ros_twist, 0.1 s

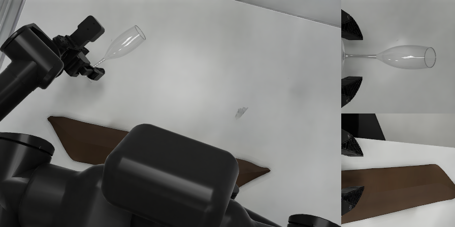R 88 62 65, 0 46 -89, 100 1 1, 52. L 352 313 86, 26 -18 -95, -57 -82 -1, 64. Camera 59 -5 1301, 17 5 -98, 27 -96 0

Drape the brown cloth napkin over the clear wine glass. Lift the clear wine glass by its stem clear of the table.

right_twist: {linear: {x: -0.003, y: 0.020, z: 0.005}, angular: {x: -0.02, y: -0.02, z: 0.04}}
right_gripper: {position: 0.052}
left_twist: {linear: {x: 0.001, y: 0.005, z: -0.005}, angular: {x: 0.00, y: 0.00, z: 0.00}}
left_gripper: {position: 0.064}
